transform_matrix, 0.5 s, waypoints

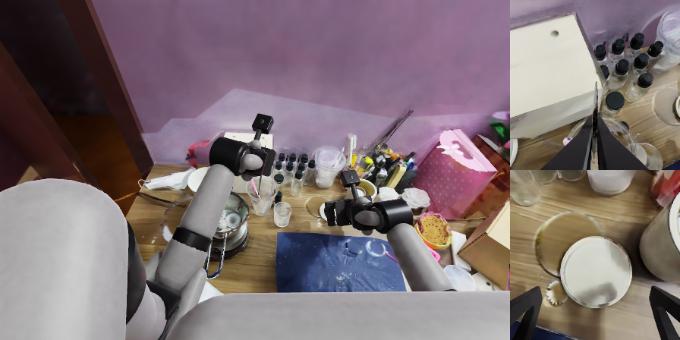R 505 -196 64, 62 10 -78, 16 -99 1, 88. L 578 35 203, 67 -31 -67, -41 -91 0, 4. Base. Camera 63 59 686, 70 0 -71, -1 -100 -1
right matrix: 0.766 0.161 0.622 0.505 0.130 -0.987 0.096 -0.196 0.629 0.007 -0.777 0.064; gripper: 0.088
left matrix: 0.613 -0.414 0.673 0.578 -0.279 -0.910 -0.306 0.035 0.739 0.000 -0.674 0.203; gripper: 0.004
base: 0.000 0.000 0.000

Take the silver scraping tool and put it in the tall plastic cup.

right matrix: 0.735 0.159 0.659 0.505 0.119 -0.987 0.105 -0.196 0.667 0.001 -0.745 0.050; gripper: 0.090
left matrix: 0.613 -0.414 0.673 0.580 -0.279 -0.910 -0.306 0.037 0.739 0.000 -0.674 0.193; gripper: 0.000
